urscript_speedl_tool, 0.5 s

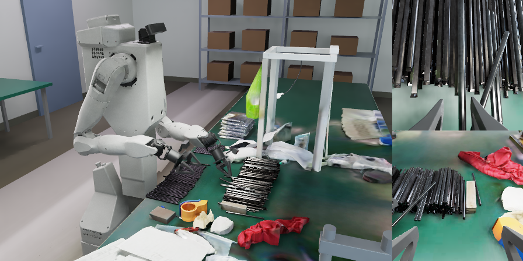R -2 736 1496, 88 36 -32, -35 2 -94, 89. L 170 831 1615, 48 74 -47, -33 -34 -88, 28. Camera 903, 0 34 94, 100 0 0

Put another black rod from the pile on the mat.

speedl(in_tool([0.000, 0.000, 0.000, 0.00, 0.00, 0.00]), a=5) # right
rq_move(3) # right
speedl(in_tool([-0.002, 0.005, -0.003, -0.01, 0.01, -0.01]), a=5) # left
rq_move(255) # left
